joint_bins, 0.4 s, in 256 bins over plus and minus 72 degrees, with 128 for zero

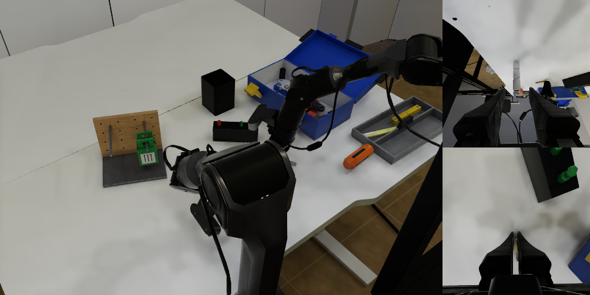R joints 35 124 -83 -1 43 6, 362 -45 23, 17 10 -98, 51 -86 0, 4. L joints -7 89 -38 -54 55 -57, 219 138 100, -3 -67 -74, 100 -5 0, 43. Camera -230 524 803, 61 -41 -68, -56 -83 0

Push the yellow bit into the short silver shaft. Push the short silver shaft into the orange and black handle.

129 126 130 128 126 127 0 128 128 128 128 128 128 114
